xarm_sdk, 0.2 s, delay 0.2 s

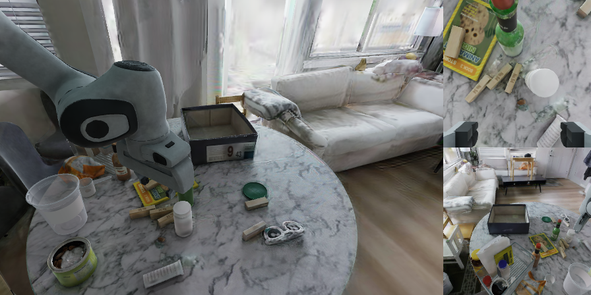R 466 -167 179, 0 0 -100, 9 -100 0, 70. Camera 216 -516 568, 69 46 -56, 57 -82 3
arm.set_servo_cartesian([465.6, -167.3, 178.8, 179.9, -0.2, 4.9])
arm.set_gripper_position(767)

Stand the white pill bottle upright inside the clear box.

arm.set_servo_cartesian([491.5, -193.0, 150.0, 180.3, 0.1, 6.1])
arm.set_gripper_position(785)
